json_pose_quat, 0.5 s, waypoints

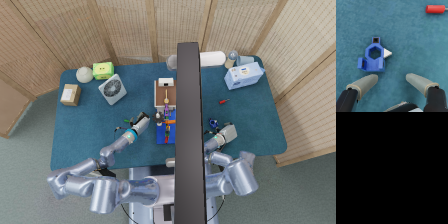R 333 -320 40, 57 19 -80, 32 -95 0, 41, tips 3 68 132, 5 131 140, -7 87 84, -25 86 81, -44 91 80. L 393 178 132, 77 44 -46, 31 -89 -34, 17, tips -1 72 135, 1 115 142, 11 83 87, 29 84 82, 48 90 80. Camera -38 22 1253, 37 -2 -93, -8 -100 -1
{"right": {"position": [0.333, -0.320, 0.040], "rotation": [0.053, -0.936, -0.151, -0.312], "gripper": 0.041, "thumb": [0.003, 0.068, 0.132], "index": [0.005, 0.131, 0.140], "middle": [-0.007, 0.087, 0.084], "ring": [-0.025, 0.086, 0.081], "little": [-0.044, 0.091, 0.080]}, "left": {"position": [0.393, 0.178, 0.132], "rotation": [0.230, -0.854, -0.055, -0.463], "gripper": 0.017, "thumb": [-0.001, 0.072, 0.135], "index": [0.001, 0.115, 0.142], "middle": [0.011, 0.083, 0.087], "ring": [0.029, 0.084, 0.082], "little": [0.048, 0.090, 0.080]}}

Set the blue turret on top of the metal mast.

{"right": {"position": [0.333, -0.320, 0.041], "rotation": [0.052, -0.936, -0.152, -0.312], "gripper": 0.047, "thumb": [0.003, 0.069, 0.132], "index": [0.005, 0.130, 0.140]}, "left": {"position": [0.402, 0.201, 0.104], "rotation": [0.179, -0.887, -0.294, -0.307], "gripper": 0.025}}
